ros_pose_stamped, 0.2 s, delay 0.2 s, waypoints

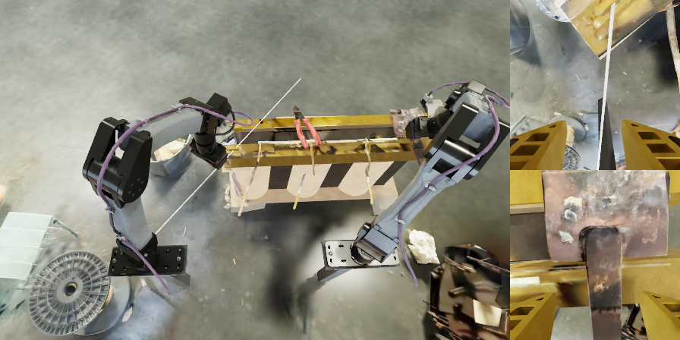R 371 -563 54, 28 -1 -96, -3 -100 0, 65. L 292 129 58, 3 0 -100, -59 -80 -2, 42. Camera -153 14 854, 45 -2 -89, -3 -100 1
right_pose: {position: {x: 0.3711, y: -0.5633, z: 0.0536}, orientation: {x: 0.990, y: -0.016, z: 0.142, w: 0.004}}
right_gripper: {position: 0.0654}
left_pose: {position: {x: 0.2919, y: 0.1288, z: 0.0576}, orientation: {x: -0.950, y: 0.313, z: -0.014, w: 0.004}}
left_gripper: {position: 0.0423}

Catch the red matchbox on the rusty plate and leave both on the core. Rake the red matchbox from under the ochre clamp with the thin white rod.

right_pose: {position: {x: 0.3811, y: -0.5704, z: 0.0403}, orientation: {x: 0.988, y: -0.009, z: 0.155, w: 0.001}}
right_gripper: {position: 0.0647}
left_pose: {position: {x: 0.2881, y: 0.1242, z: 0.0356}, orientation: {x: -0.942, y: 0.335, z: -0.001, w: 0.001}}
left_gripper: {position: 0.0416}
